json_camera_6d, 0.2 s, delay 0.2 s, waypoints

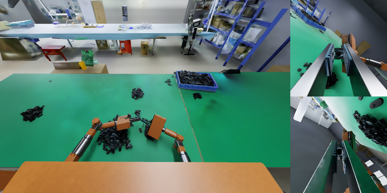R -13 183 767, -88 -35 32, -35 94 6, 8. L -48 169 755, 97 -18 15, 18 13 -98, 16. Base. Camera 835, 0 -69 -72
{"right": {"position": [-0.013, 0.183, 0.767], "rotation": [0.322, 0.056, 0.945, -0.348, 0.935, 0.063], "gripper": 0.008}, "left": {"position": [-0.048, 0.169, 0.755], "rotation": [-0.155, -0.975, -0.161, 0.176, 0.133, -0.975], "gripper": 0.016}, "base": [0.000, 0.000, 0.000]}

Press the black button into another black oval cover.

{"right": {"position": [-0.013, 0.183, 0.767], "rotation": [0.323, 0.057, 0.945, -0.348, 0.935, 0.063], "gripper": 0.003}, "left": {"position": [-0.042, 0.171, 0.756], "rotation": [-0.152, -0.976, -0.156, 0.173, 0.129, -0.976], "gripper": 0.016}, "base": [0.000, 0.000, 0.000]}
